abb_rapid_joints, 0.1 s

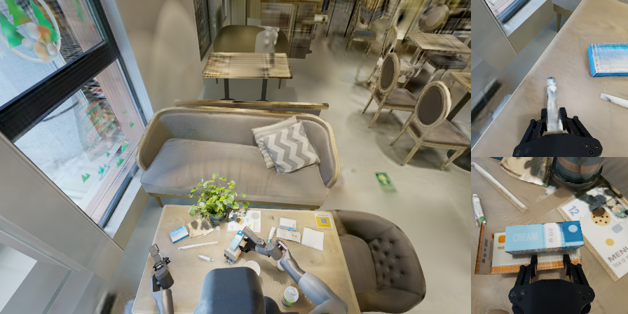R joints 19 33 -46 -89 25 34 16, 452 -52 67, 45 56 -70, 78 -62 0, 45. L joints 17 6 -15 -107 -31 47 28, 378 420 58, 57 36 -74, 52 -85 -1, 22. Camera -54 9 1356, 69 -2 -73, -4 -100 0
T_ROB_R: MoveAbsJ [18.5,33.0,-46.3,-88.8,24.8,33.9,16.4], vmax, fine, tool0;
T_ROB_R: g_MoveTo 44.8;
T_ROB_L: MoveAbsJ [16.8,5.8,-15.2,-107.5,-30.6,46.8,28.4], vmax, fine, tool0;
T_ROB_L: g_MoveTo 22.0;

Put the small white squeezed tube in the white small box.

T_ROB_R: MoveAbsJ [18.5,32.9,-46.5,-88.7,24.7,34.4,16.2], vmax, fine, tool0;
T_ROB_R: g_MoveTo 44.1;
T_ROB_L: MoveAbsJ [20.7,7.5,-10.9,-115.1,-30.7,52.9,26.4], vmax, fine, tool0;
T_ROB_L: g_MoveTo 14.5;
